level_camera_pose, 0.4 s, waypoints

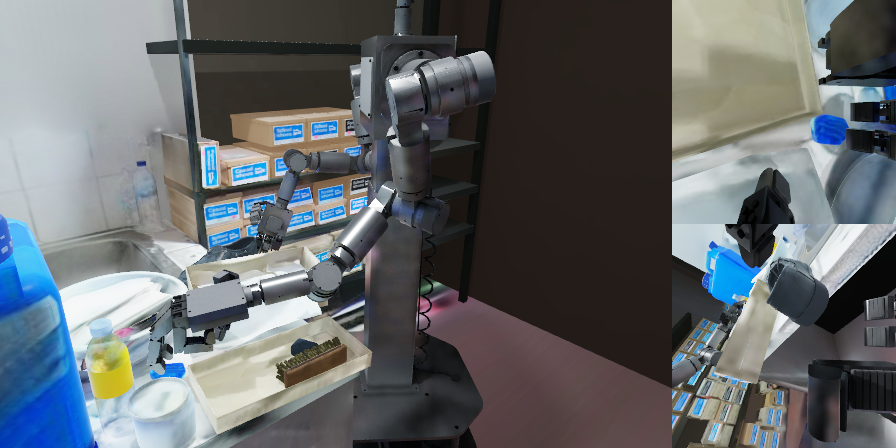R -244 537 1328, -17 0 -99, -14 -99 2, 113, tips -60 -33 151, -97 -161 147, -73 -182 144, -6 -90 64. L -272 526 744, -11 96 26, -71 11 -70, 79, tips -58 69 138, -75 157 130, -54 186 130, -11 105 32. Base. Camera 581, 0 34 94, 100 0 0
R439634582483500401486401502113t500500500i500500500m500500500r500500500 L432631436489596526429511430079t500500500i500500500m500500500r500500500 B500500500

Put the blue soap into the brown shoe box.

Rt500499500 L418633425497600505434502425086t500497501
